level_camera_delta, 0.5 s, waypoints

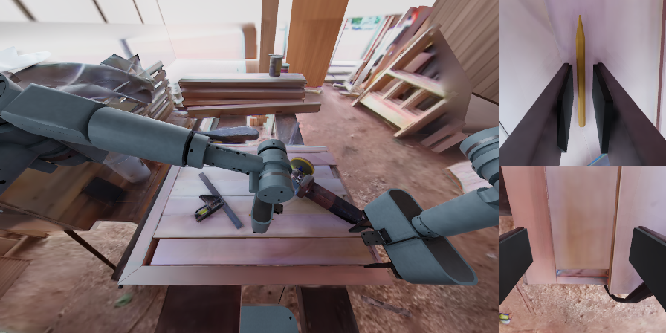R 311 435 78, 0 100 0, 0 0 100, 79. L 39 478 176, 0 100 0, -21 0 -98, 15. Base. Camera 602, 0 77 64, 100 0 0

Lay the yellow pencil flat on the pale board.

R500500500500500500499 L500491500500500500485 B500500500
